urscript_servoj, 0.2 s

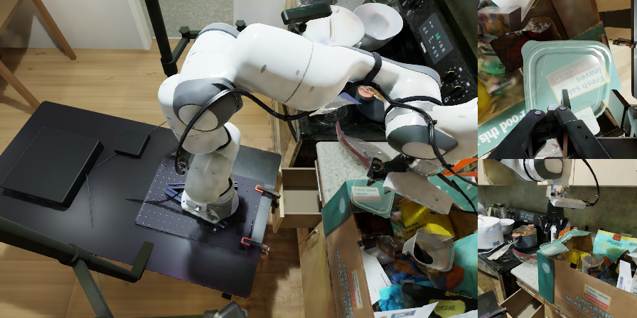R joints -4 -11 7 -121 3 103 -77, 463 38 803, -12 1 -99, -97 19 12, 44. Camera 161 -354 1513, -12 47 -88, 97 24 0
servoj([-0.0688, -0.1954, 0.1304, -2.1171, 0.0472, 1.8004, -1.3420])
rq_move(126)

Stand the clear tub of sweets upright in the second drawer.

servoj([-0.0848, -0.0816, 0.1195, -2.0154, 0.0239, 1.8453, -1.3600])
rq_move(127)
